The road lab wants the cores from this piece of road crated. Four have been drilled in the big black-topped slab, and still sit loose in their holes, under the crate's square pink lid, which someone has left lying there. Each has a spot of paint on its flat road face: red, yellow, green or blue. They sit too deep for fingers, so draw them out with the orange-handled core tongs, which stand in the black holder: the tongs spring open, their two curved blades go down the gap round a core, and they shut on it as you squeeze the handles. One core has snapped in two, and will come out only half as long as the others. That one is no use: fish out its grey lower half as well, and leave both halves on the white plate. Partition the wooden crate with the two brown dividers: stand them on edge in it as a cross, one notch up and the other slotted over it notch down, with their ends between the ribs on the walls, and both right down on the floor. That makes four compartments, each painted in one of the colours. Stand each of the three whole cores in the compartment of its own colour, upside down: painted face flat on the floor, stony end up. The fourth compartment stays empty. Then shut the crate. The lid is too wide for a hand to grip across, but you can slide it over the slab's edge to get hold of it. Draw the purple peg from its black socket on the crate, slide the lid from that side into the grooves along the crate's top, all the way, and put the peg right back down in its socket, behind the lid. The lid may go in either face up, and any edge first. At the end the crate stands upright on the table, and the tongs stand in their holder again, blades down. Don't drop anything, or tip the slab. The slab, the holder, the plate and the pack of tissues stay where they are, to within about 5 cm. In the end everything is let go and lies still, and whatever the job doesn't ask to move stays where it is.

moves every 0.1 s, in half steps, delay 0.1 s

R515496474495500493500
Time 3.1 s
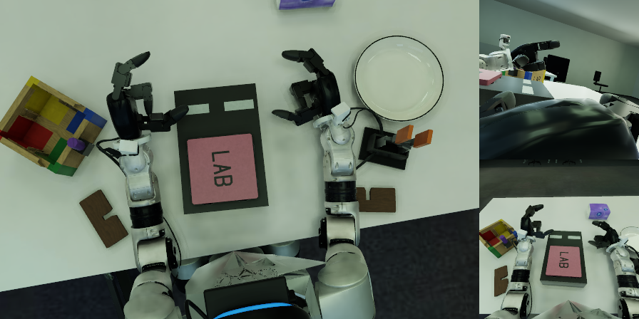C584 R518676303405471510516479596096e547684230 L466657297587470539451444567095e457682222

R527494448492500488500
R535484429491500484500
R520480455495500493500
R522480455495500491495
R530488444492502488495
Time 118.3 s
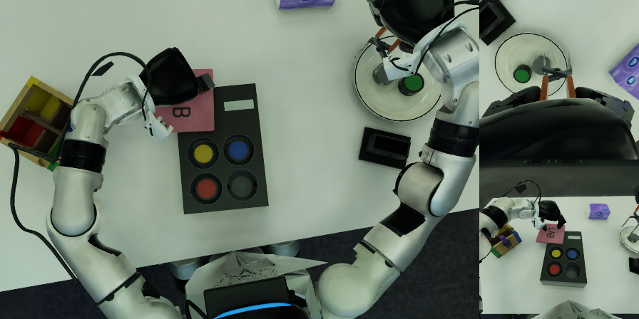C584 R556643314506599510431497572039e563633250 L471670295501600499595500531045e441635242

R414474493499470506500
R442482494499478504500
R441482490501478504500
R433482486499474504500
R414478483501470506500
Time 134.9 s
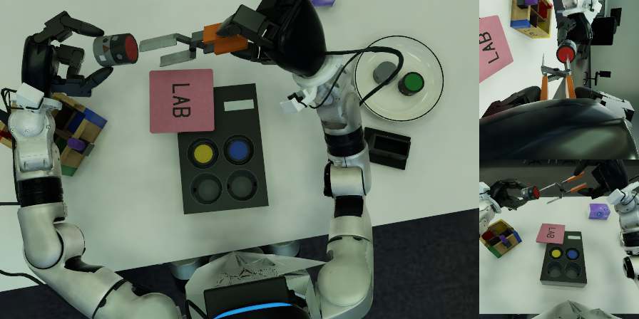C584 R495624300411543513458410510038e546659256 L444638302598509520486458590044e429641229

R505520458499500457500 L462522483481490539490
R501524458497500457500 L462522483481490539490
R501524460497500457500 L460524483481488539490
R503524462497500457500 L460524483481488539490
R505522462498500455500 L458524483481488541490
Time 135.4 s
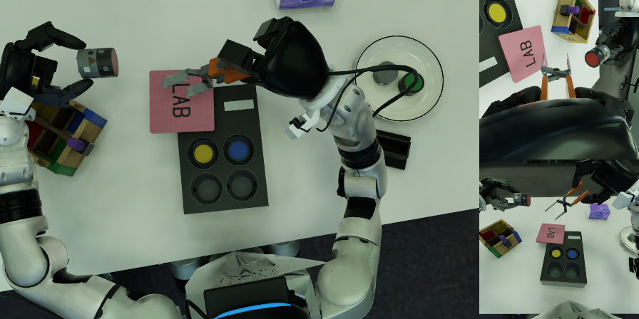C584 R496629291430571513430429509038e551657255 L436641298589540524490465593044e426635225

R505520460497500457500 L458524485481488541490
R505522460497500457500 L456524482481488541490
R505524462497502457500 L456524482481488539490
R506524465495502457500 L454524482481486539490
R506524465495502457500 L454524482483486540490
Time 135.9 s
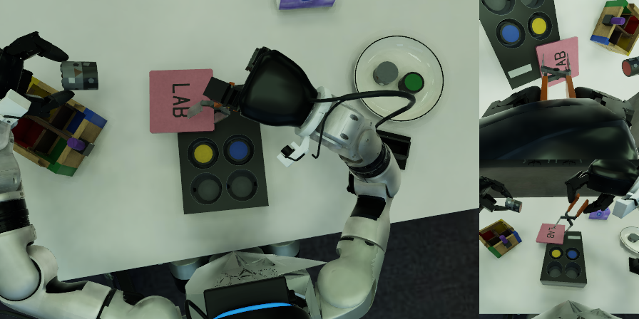C584 R496633282455588514412454507038e553652256 L428644295573565524493473596044e425631222

R508524465495504457500 L454524482483486542490
R508524465495504457500 L454524482481488541490
R509528469495504461500 L454524482481486541490
R508534475496504465500 L451524479481486541490
R507542485496506475500 L451522479483486542490
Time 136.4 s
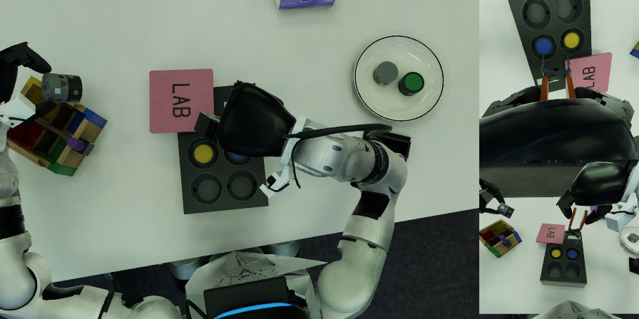C584 R497638273489598514401488506038e553646257 L419647291545587519492483598044e425628220

R507546493497506483500 L452522482483486542490
R508530503497506491500 L452520482483486542490
R507512507498506498500 L453520480483486542490
R506502511498506500500 L451520479483484542490
R506500511498508500500 L451520479483484542490
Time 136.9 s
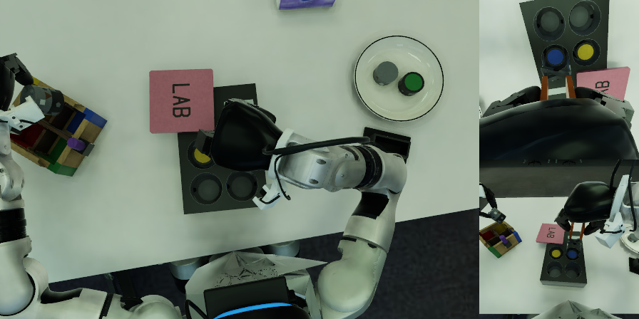C584 R497644270496599513400496505038e553647257 L411651287515598510488492599044e425627219

R506500511498508502500 L451518479483484542490
R506498511498508502500 L451516479483486542490
R505498509 L451516479483486542490
R503498507 L451516479485486542490
L468512486489490529490
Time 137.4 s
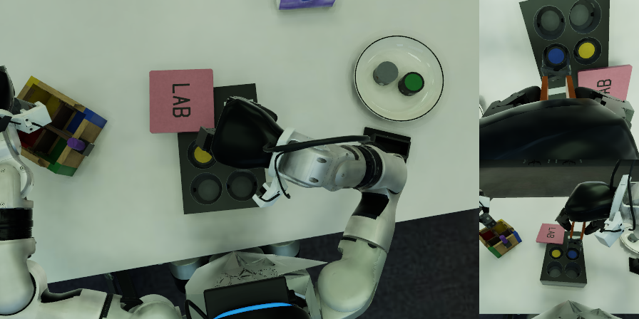C584 R497644271497599513400496508038e553647257 L403654284488599500482498598044e425626219

L475516492492492523490
L477520492493492519490
L477520492493494519490
L481520495496496513490
L487520496496498510490
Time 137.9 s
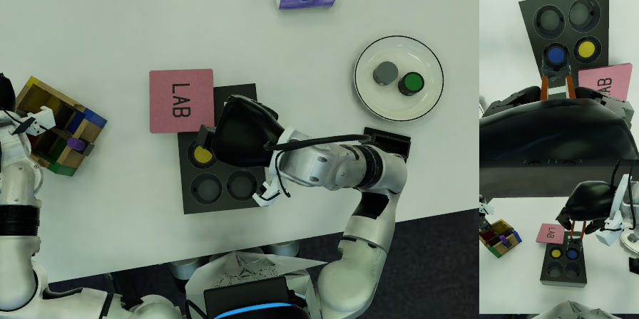C584 R497644271496599512400495509038e553647257 L398657282473596493478501597044e425628220

L490520498497498508490
L490518498499498508490
L488518498499496506490
L489516496499496506490
L490510498
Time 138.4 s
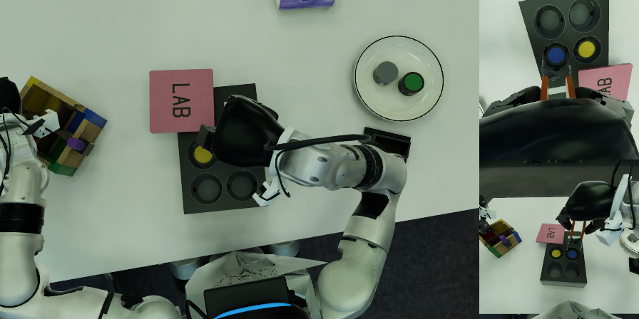C584 R497644271496599512400495509038e553647257 L398660282471595492477501597044e425629220

L490506496
L492504499
L492504497
L492504497
L492504497
L492502499
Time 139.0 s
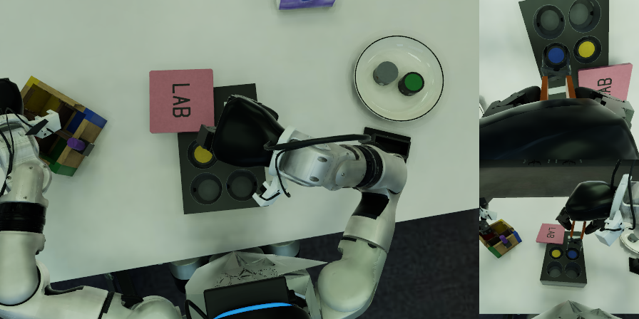C584 R497644271496599512400495509038e553647257 L397661282471595492476501597044e425629220

L496500499
hold
hold
hold
L494510497500500498490
L490522496503500496490
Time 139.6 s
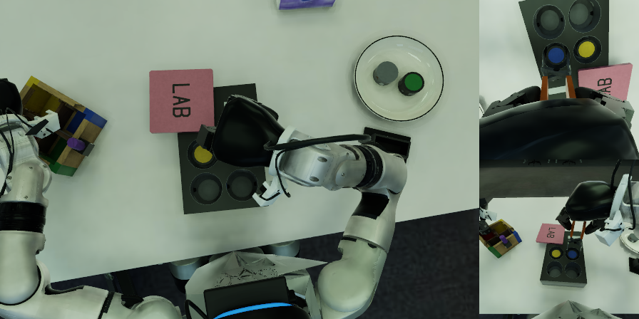C584 R497644271496599512400495509038e553647257 L397662281469595491476501597044e425629220

L490526496503500494490
L492522497505500495490
L496518499505500497490
L498520500
L502520502502498500490
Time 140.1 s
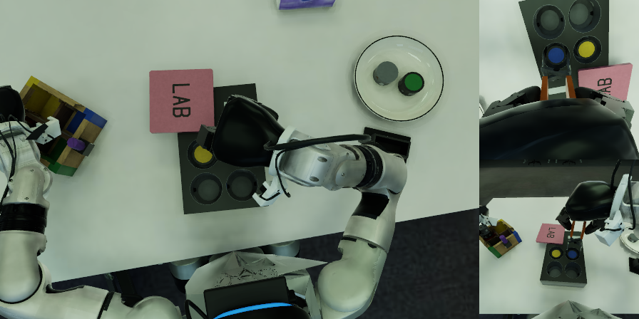C584 R497644271496599512400495509038e553647257 L394668280470595493477500597044e425632220

L506524503499500504490
L508524503498500510490
L506522501498500514490
L506516503498500514490
L504514503498500514490
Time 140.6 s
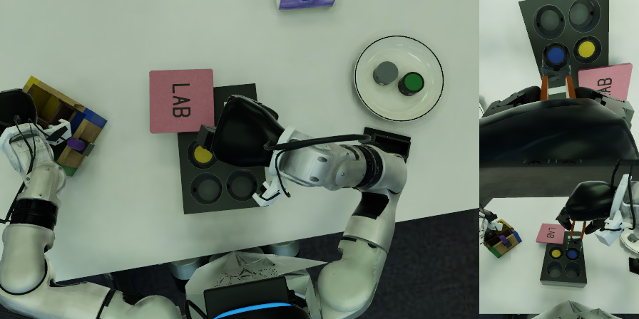C584 R497644271496599512400495509038e553647257 L396673281464593491476500597044e425634222

L506514503498500514490
L504514501498500514490
L504514501498500514490
L502508500498500510490
hold
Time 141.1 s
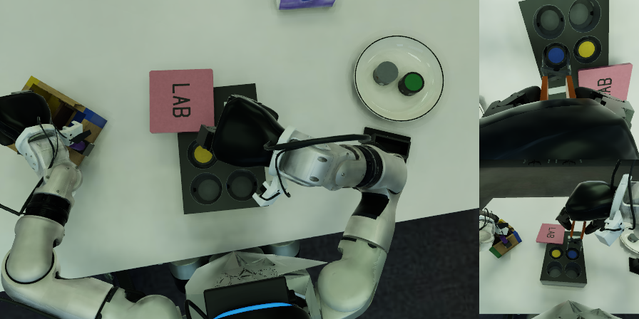C584 R497644271496599512400495509038e553647257 L397676281456589489477500597044e426636224

hold
hold
hold
L500500500500500500515
L500500500500500500515
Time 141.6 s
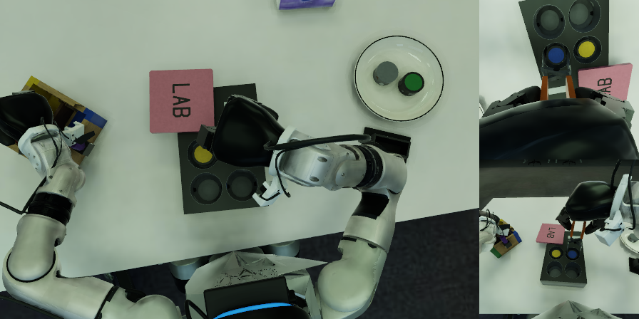C584 R497644271496599512400495509038e553647257 L397676281455589489476500597044e426637224

L500500500500500500510
L500500500500500500508
L500500500500500500507
L500500500500500500506
L502500500500500500505
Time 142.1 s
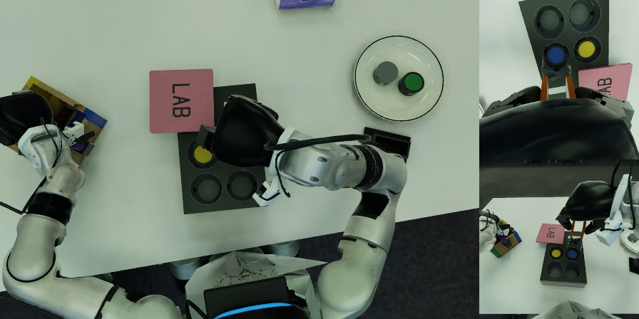C584 R497644271496599512400495509038e553647257 L397676281455589489476500597048e426636224

L500488500500500500505
L500474500500500500505
R498504500502502498500 L500466500500500500505
R496508499502506498500 L499466496498500500505
R496508499502506498500 L499480496498500500505
R496506499 L499494496498500500505
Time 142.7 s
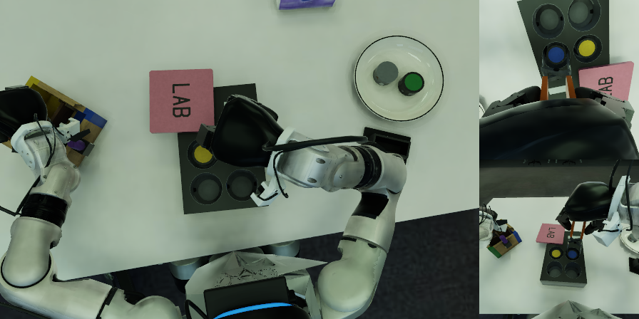C584 R497645271497599513401496511038e553648257 L397670281455589490477499597049e426634223

R498514500 L498500498498498500505
R498524500 L498500498498498500505
R498530500 L498500498498500500505
R498528500 L500498500500500500505
R498528500 L500498500500500500505
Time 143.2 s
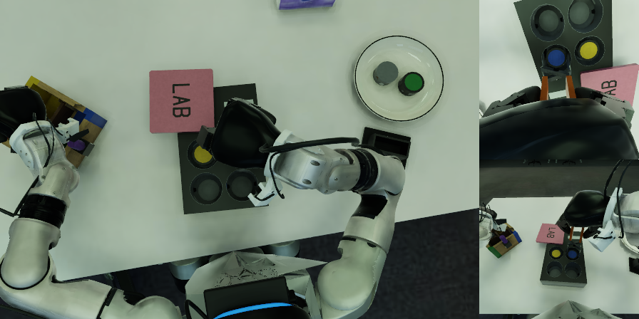C584 R497650271497599512401496512038e554650256 L397670281455589489477501597049e426633223

R498528500 L498498500500500500505
R498518500 L498498500500500500505
R498506500 L498500500500500500505
L498500500502498500505
L498500500502498500505
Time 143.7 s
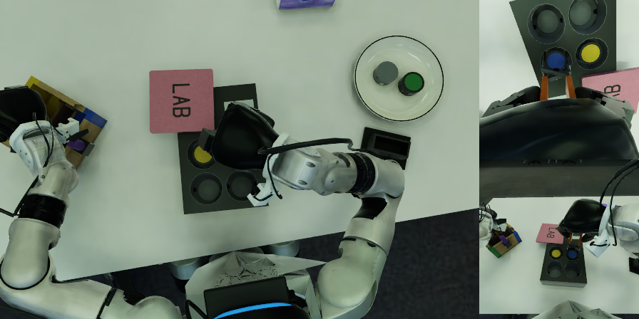C584 R497654272497599512401496512038e555653255 L397670281455588489477501597049e426633223

R500500498502498500461 L500500500500500500505
R500500498502498500461 L500502500500500498505
R500500498502498500470 L502502500500500498505
R500500500500500500470 L500500500500500500505
R500500500500500500470 L500502498500500500505
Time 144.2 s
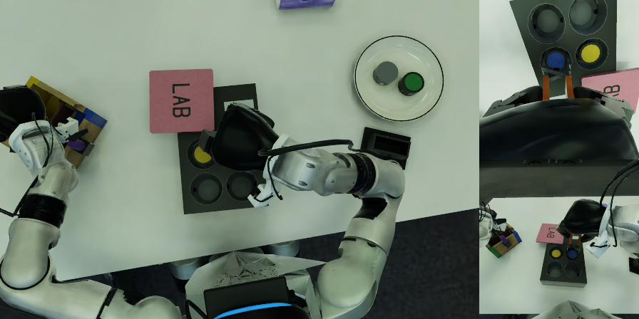C584 R497654271497599513401496511034e555653255 L397670281455589489476500597049e426633223

L500502498500500500505
L500502498500500500505
R500480500 L500500500500500500505
R500462500 L500500500500500500505
R498448498 L500502500498500500505
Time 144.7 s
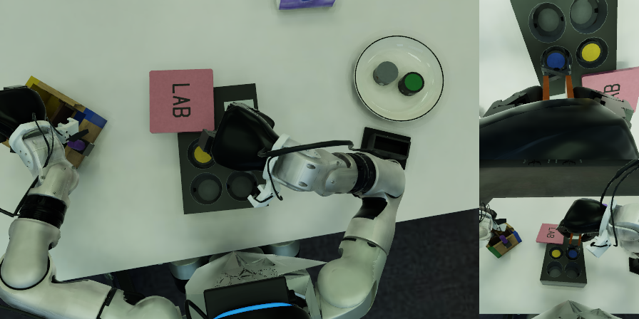C584 R497651272498599516401496512034e554651255 L397670281455589489476500597049e425633223

R498448498 L500500500500500500505
R500450498 L500500500500500500505
R500456498 L500500500500500500505
R500464498 L500500500500500500505
R500470500 L500500500500500500505
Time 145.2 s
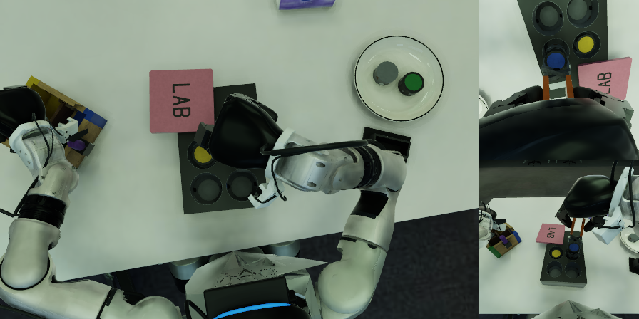C584 R497640271498599516401496512034e551644258 L397670281455589489476500597049e425633223

R500476500 L500500500500500500505
R498478498 L500500500500500500505
R498480498 L500500500500500500505
R498482498 L500500500500500500505
R498482500 L500500500500500500505
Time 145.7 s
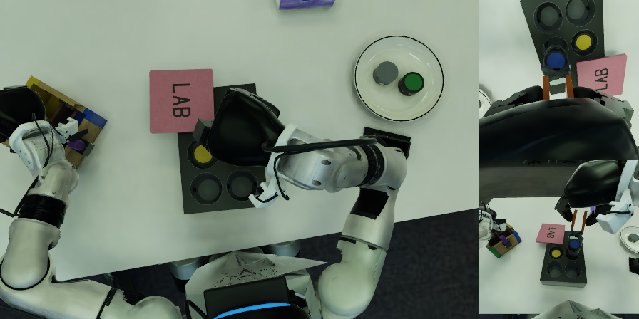C584 R497636272498599515401496512034e550640258 L397670281455589489476500597049e425633223

R498482500 L500500500500500500505
R498488500 L500500500500500500505
R498494498 L500500500500500500505
L500500500500500500505
L500500500500500500505
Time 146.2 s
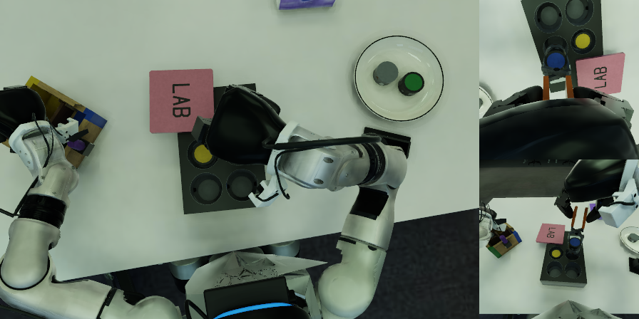C584 R497634271498599515401496512034e550639259 L397670281455589489476500597049e425633223

L500500500500500500505
L500500500500500500505
L500500500500500500505
L500500500500500500505
L500500500500500500505
L500500500500500500505
R501494504500502514490 L516484501500490488507
R503486507499502528490 L531466499502478474507
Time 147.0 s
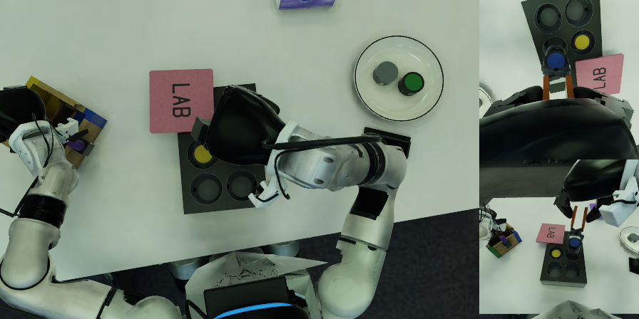C584 R497633271496599514401494512034e550640258 L397669281456589488475501597049e426632223

R503482509499504540490 L542456501504472466507
R503478509499504542490 L546458502505472462507
R503480509501504543490 L546462502503474462508
R503482509501504543490 L543462499503472462507
R503486507501504543490 L542464501501474462508
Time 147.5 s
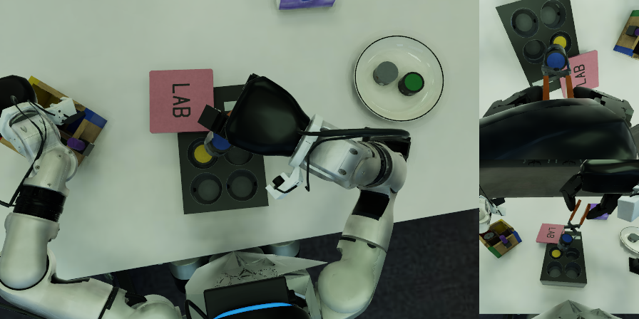C584 R497630273466594510408465516034e552647257 L406659281484597484456508589052e428628226

R503488509503506543490 L540466501501474460507
R503490509503506541490 L540468501501476458508
R503492509503506541490 L541470499501478458507
R503496507503506541490 L543472499499480457508
R503500507503506543490 L542474501499480457507
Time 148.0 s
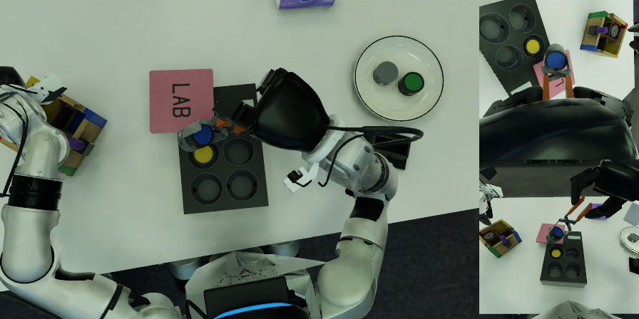C584 R498630276439578509424438521034e553658253 L415652281517597484445523580055e432624230

R503502507503506541490 L540478501499482457508
R501504506503504541490 L540478501499482457507
R501506504505504541490 L540480501499484457508
R502510502505504539490 L540482501500486455507
R500512500505504539490 L540486501498488455508
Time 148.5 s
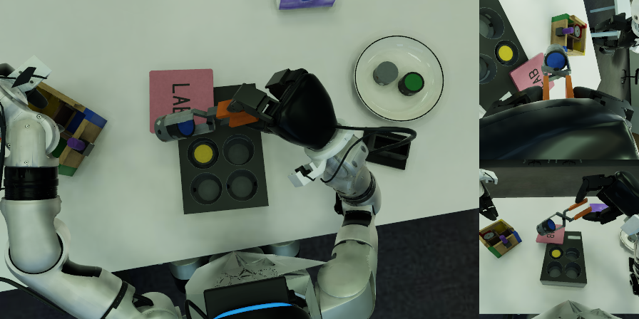C584 R499632278417554511450418527034e551671246 L423648281550586488445542572059e435622233

R498514500505504539490 L542486501498488455507
R496518499505504539490 L540488501498490455507
R496520497506502538490 L541488499500490455506
R493514493506500523490 L540492501500492455506
R490504488507496509490 L540496501498494455506
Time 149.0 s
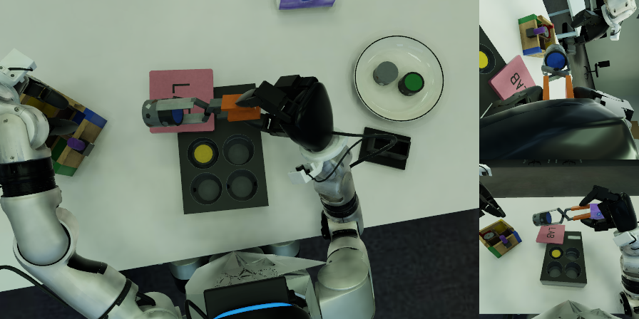C584 R500637281405527516478407530034e547680237 L432645281577564493456560567061e437622235

R488496486506496501490 L540500501498494453505
R488498486504496499490 L541500499498496453505
R490498486504496499490 L541500499498498453505
R490496486504494499490 L539500499498498453505
R492498488504496501490 L538502501498498453505
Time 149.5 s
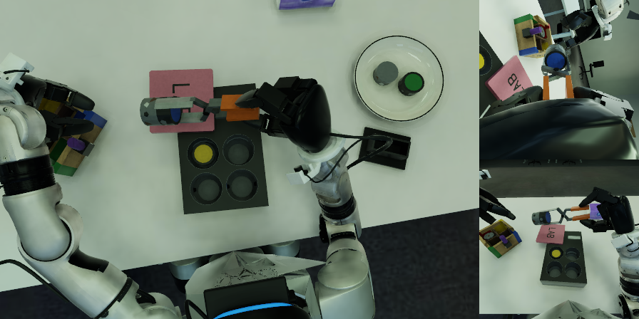C584 R499637280405527516478407528034e546681236 L439646281594534497476573564062e437625236

R493498491 L540504501498498453505
R497498495 L543504499500500453505
L543504499500502453505
L540504501502504456505
L536502500503504462505
